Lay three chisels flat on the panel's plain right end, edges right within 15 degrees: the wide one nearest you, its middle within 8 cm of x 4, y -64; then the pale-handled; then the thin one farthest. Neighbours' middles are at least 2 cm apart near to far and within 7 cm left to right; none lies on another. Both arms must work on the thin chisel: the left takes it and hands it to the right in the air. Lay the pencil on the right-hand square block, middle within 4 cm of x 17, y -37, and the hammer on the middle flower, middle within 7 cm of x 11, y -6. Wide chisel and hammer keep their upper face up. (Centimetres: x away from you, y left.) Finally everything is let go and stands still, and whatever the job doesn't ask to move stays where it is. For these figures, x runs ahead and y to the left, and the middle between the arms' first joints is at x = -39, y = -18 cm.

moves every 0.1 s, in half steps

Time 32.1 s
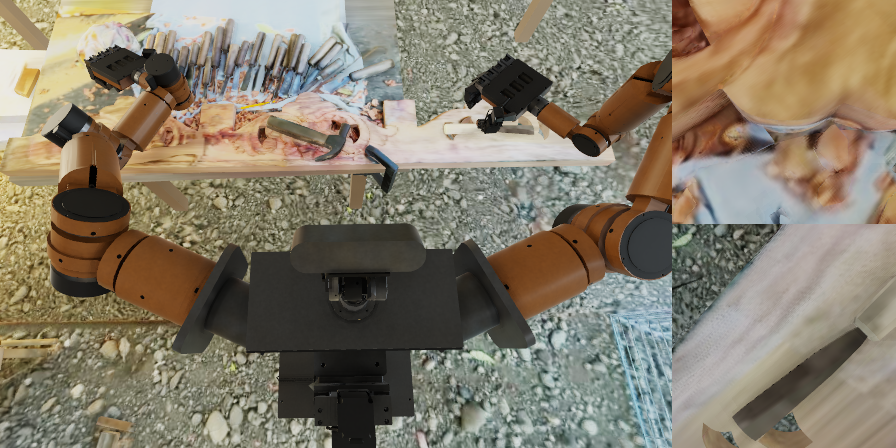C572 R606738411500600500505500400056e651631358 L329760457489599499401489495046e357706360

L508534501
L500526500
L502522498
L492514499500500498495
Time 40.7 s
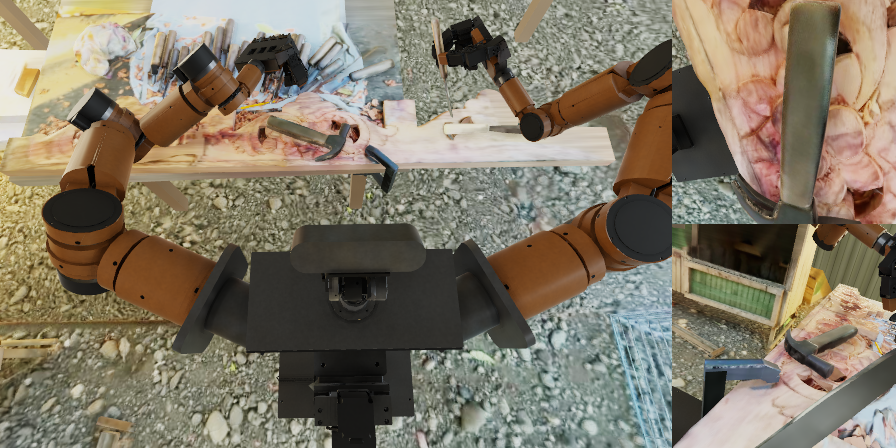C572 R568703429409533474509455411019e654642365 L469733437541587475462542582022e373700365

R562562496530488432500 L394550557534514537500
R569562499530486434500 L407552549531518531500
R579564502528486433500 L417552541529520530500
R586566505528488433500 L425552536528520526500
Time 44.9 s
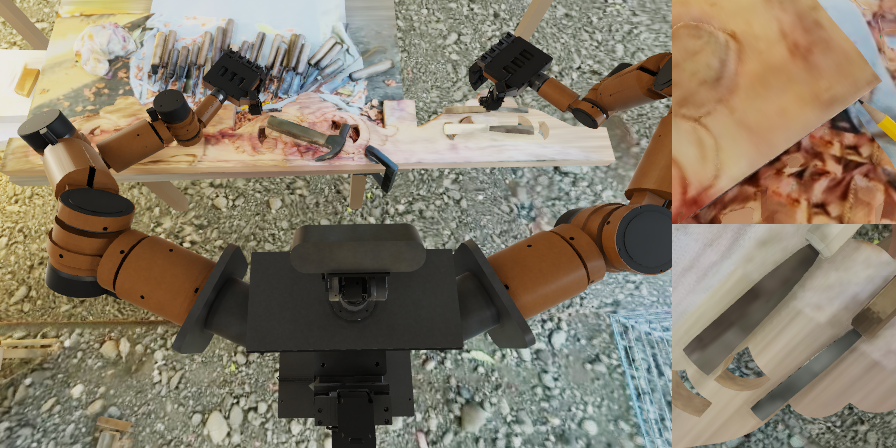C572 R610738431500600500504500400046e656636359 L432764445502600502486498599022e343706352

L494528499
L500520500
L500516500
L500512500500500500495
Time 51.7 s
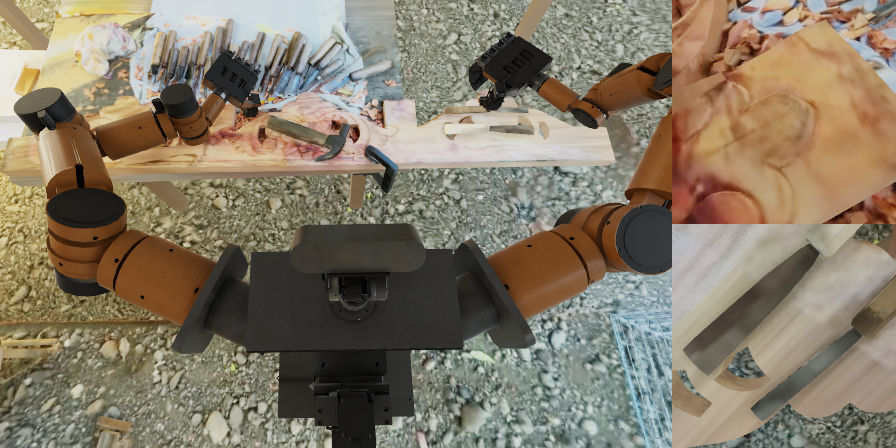C572 R610738431500600500504500400046e656636359 L421762442471596501476491597007e346694358

L485504494500498502500
L491504497
hold
hold
hold
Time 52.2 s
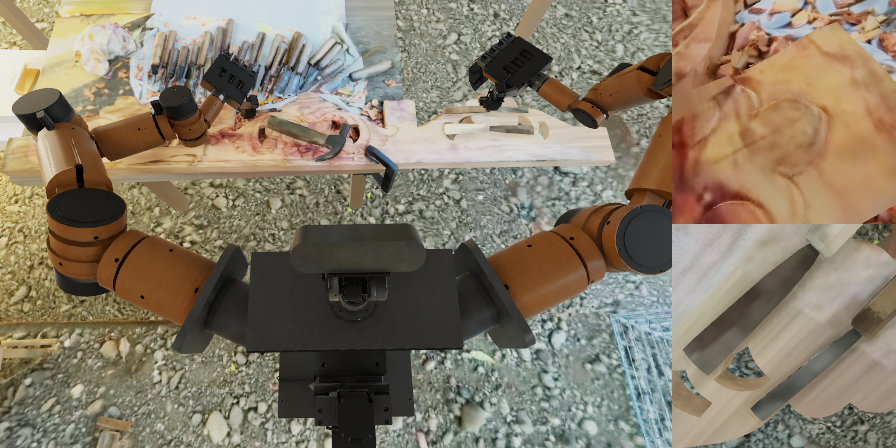C572 R610738431500600500504500400046e656636359 L420762441471596501476491597007e346694358

L504498499497492496529
L506496499495486495529
L514490498493472491507
L522486499490460485500
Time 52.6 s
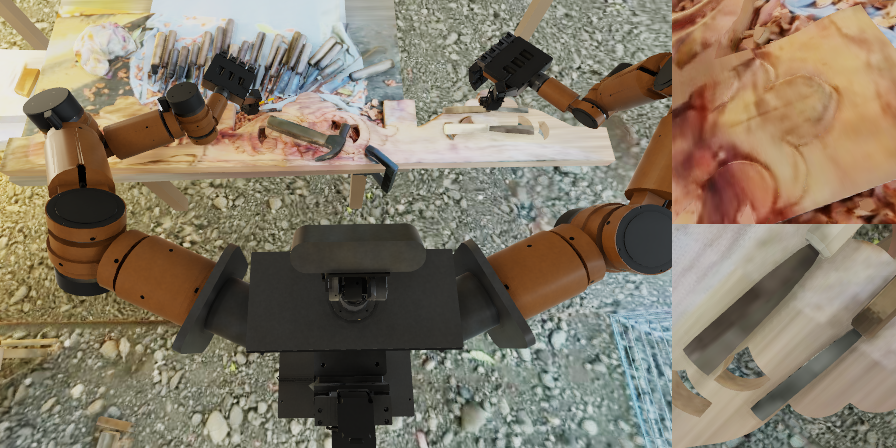C572 R610738431500600500504500400046e656636359 L421761441477597492458498591036e353696361

L534482497487450482525
L534480497484438478526
L540486496484436476507
L540492496482436477500
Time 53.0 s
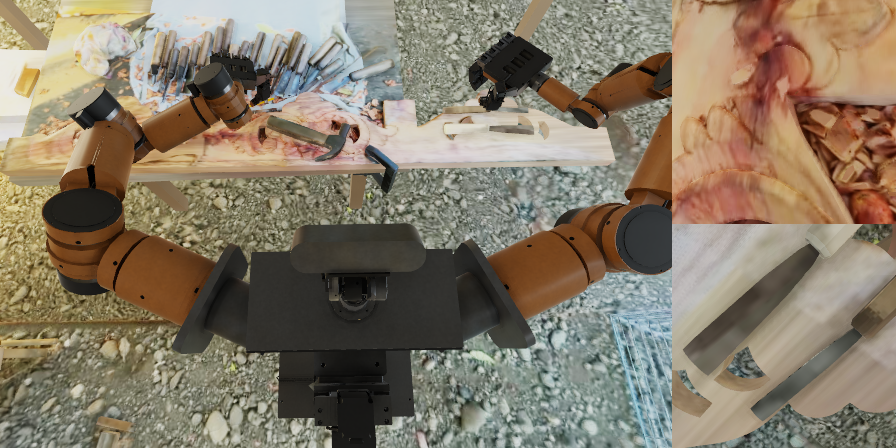C572 R610738431500600500504500400046e656636359 L427758441501597474422517560062e375701365

L534494495485446480500
L530496495487456484500e598506493
L520512497493476491500e561518488
L510530496497492496500
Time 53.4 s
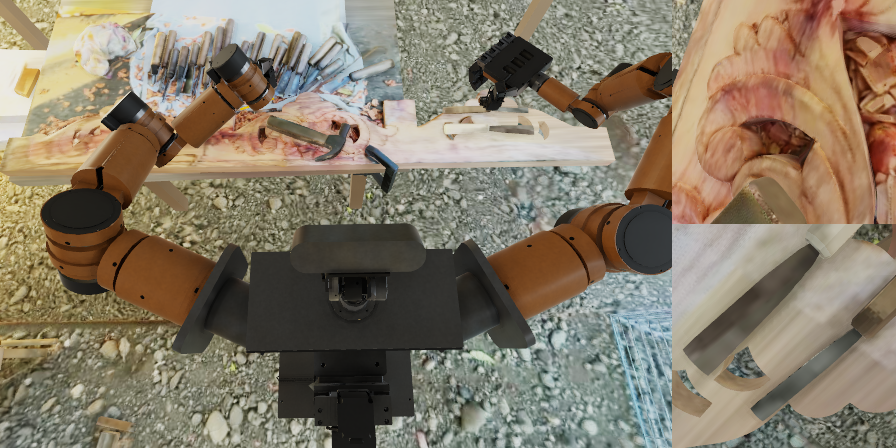C572 R610738431500600500504500400046e656636359 L432759440518594470411529536061e393703364

L502526498
L500518498
L505508493
L508502487
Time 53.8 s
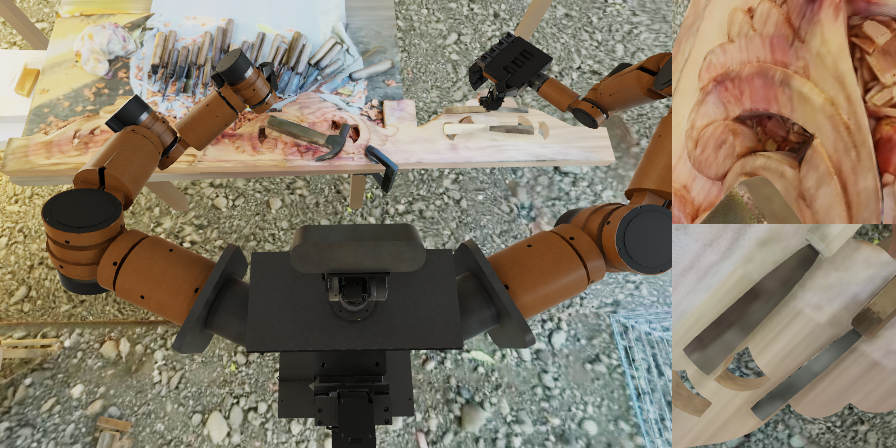C572 R610738431500600500504500400046e656636359 L432763439519593470411529535061e394705363

L510498486e505518491
L510494486e507518491
L510494486
L508492489
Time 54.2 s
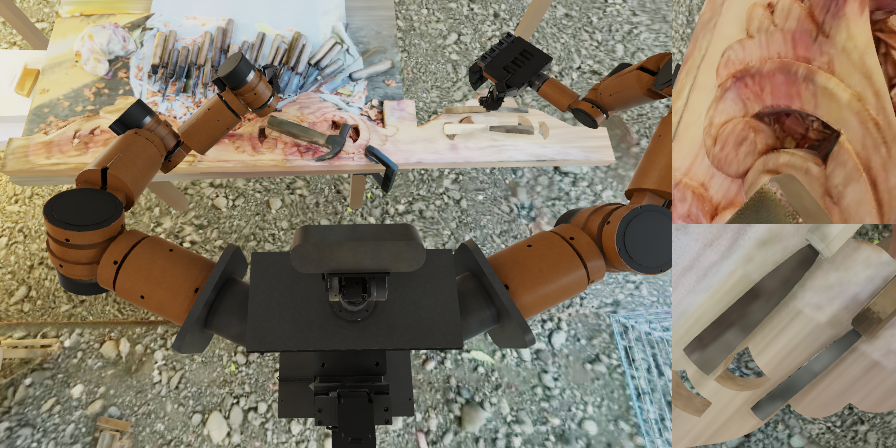C572 R610738431500600500504500400046e656636359 L434761436519593470411529535061e394707362

L503484493
L500476500502502500500
L499480516512518502461
L496486529523532504461
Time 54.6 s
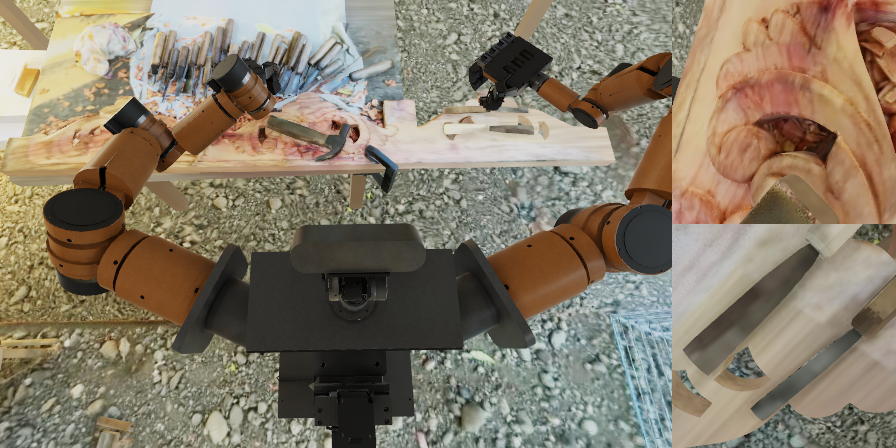C572 R610738431500600500504500400046e656636359 L435757438515596475415526545022e388707362

L490490542534546509500e405528491
L490492552540558510500e382524484
L487498545536552508500
L484498539532544509500
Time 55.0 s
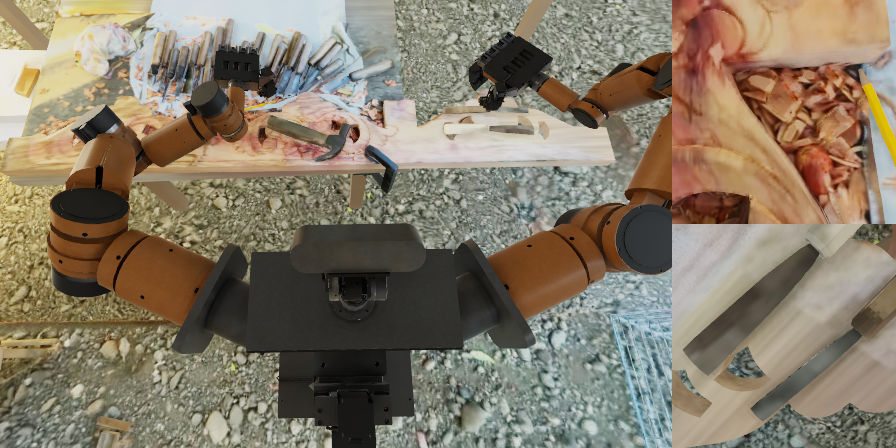C572 R610738431500600500504500400046e656636359 L434755448505600497436506577022e368711360

L488500526521528507500
L490502514511516504500
L497500507505508503500
hold
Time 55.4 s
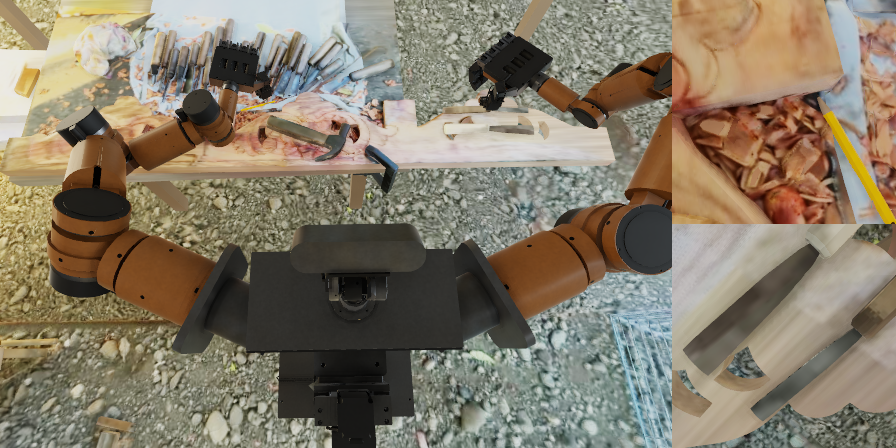C572 R610738431500600500504500400046e656636359 L433754451502600507449495586022e360710358

hold
hold
hold
L501500494496496499539
L502500489489492498539
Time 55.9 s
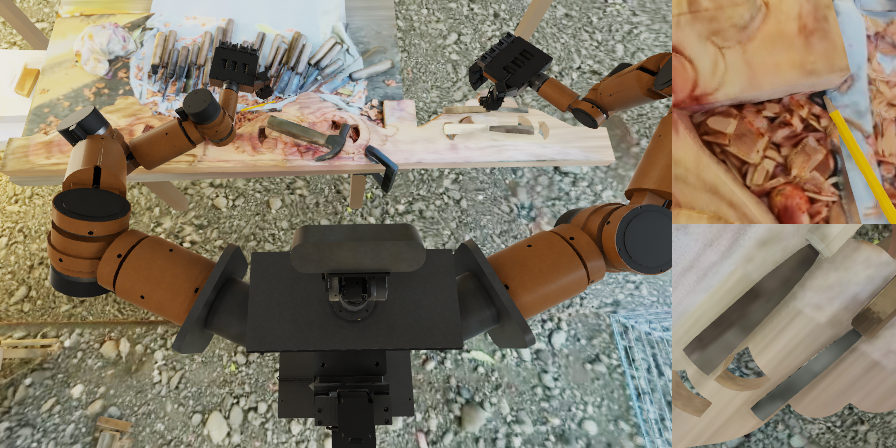C572 R610738431500600500504500400046e656636359 L433755451502600505447497585056e361710359

L504498477479484495510
L507498467469476495500
L513498457459466494500
L514496449450460492500
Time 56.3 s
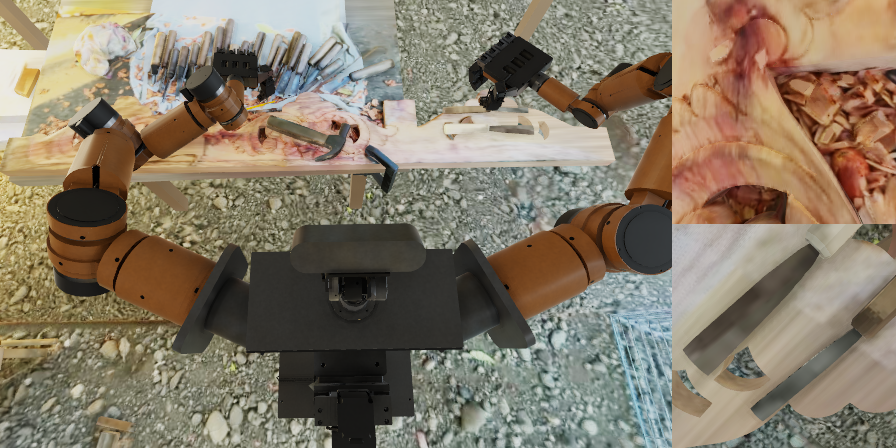C572 R610738431500600500504500400046e656636359 L433756443505598482432517571061e371707362

L517494453454466491500
L516496459460470492500
L512510474477480494500
L508522487489490498500
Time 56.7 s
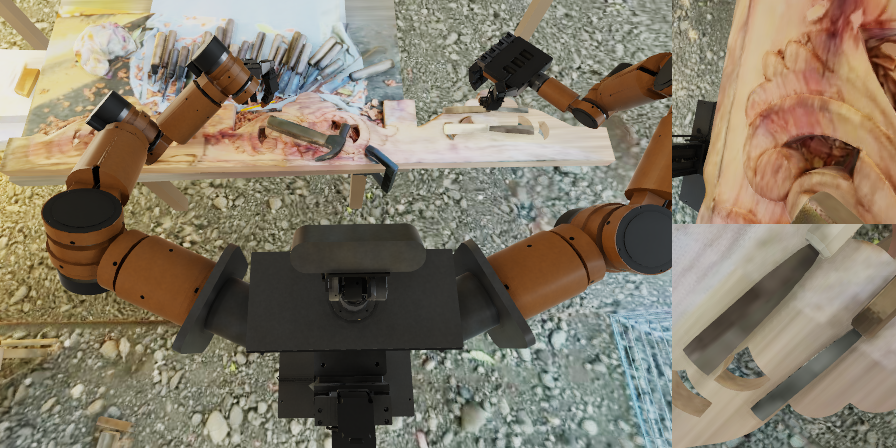C572 R610738431500600500504500400046e656636359 L435757434518588457420539546061e385702365

L501522494494496501500
L502514498
L500510500e503522491
L500510500e505522491
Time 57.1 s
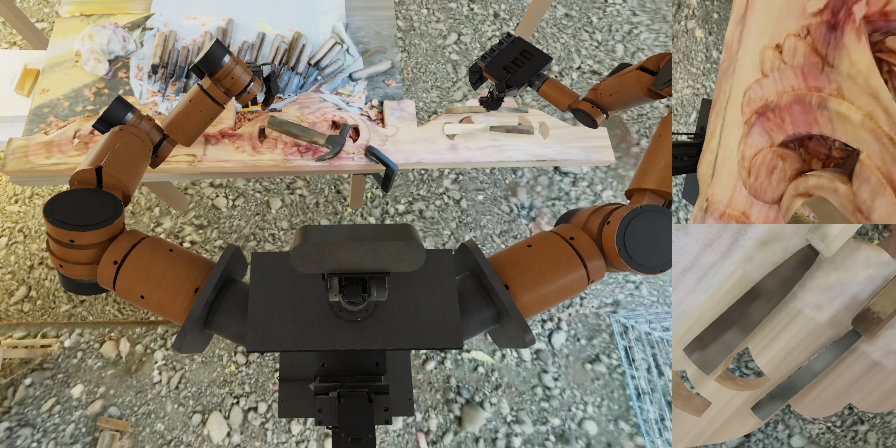C572 R610738431500600500504500400046e656636359 L435760434518588456419539544061e386705364

L502508498500506498500
L500500500500512500500
L496500501500520500500
L494500501500528500500
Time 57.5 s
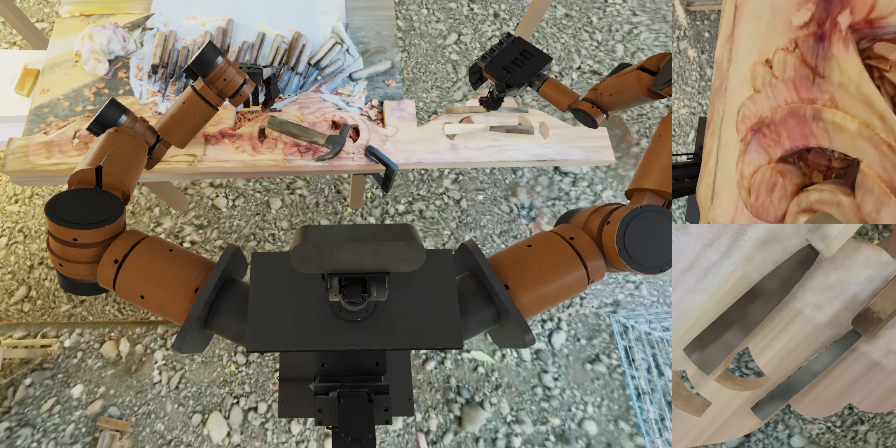C572 R610738431500600500504500400046e656636359 L435760434512588453426539554061e381706364

L488502502500528500500
L486502502500528500500
L488500500500522500500
L488500498500516500500
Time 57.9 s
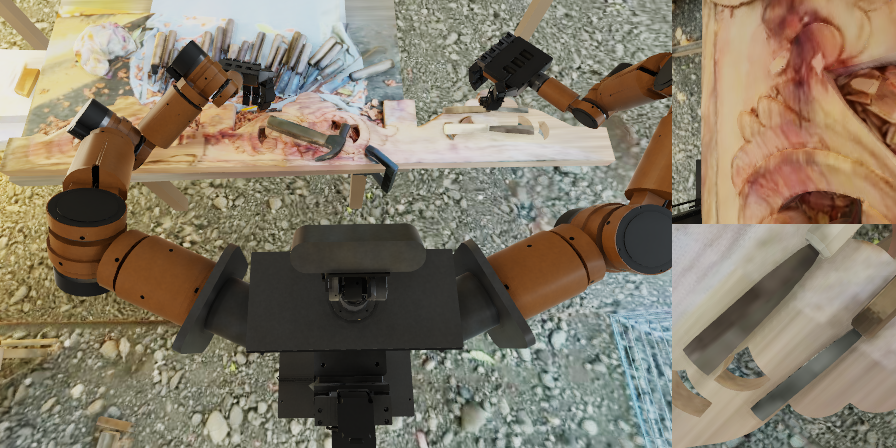C572 R610738431500600500504500400046e656636359 L433760434503588452438539568061e372705364

L492490499500508500500
L498480500
L491478520514494502540
L483480535527490504540
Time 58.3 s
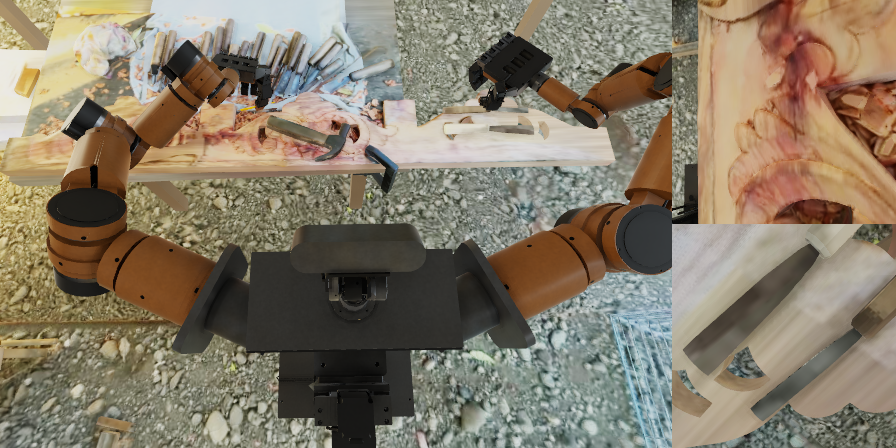C572 R610738431500600500504500400046e656636359 L431756437503591459437533570095e370705363

L473484549538488508511
L465486562550484510500
L470490553544486509500
L475492547538488508500
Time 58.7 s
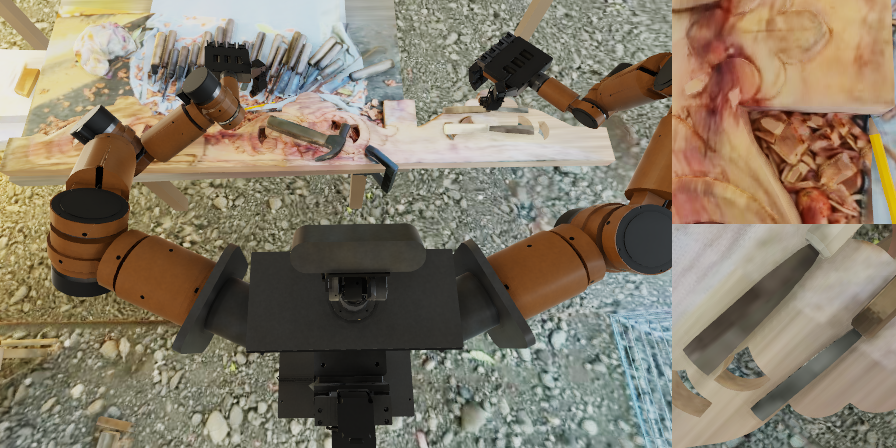C572 R610738431500600500504500400046e656636359 L425753449500599489428508569101e370711361

L485496531525490506500
L492500515513494504500
L497498509507498503500
hold
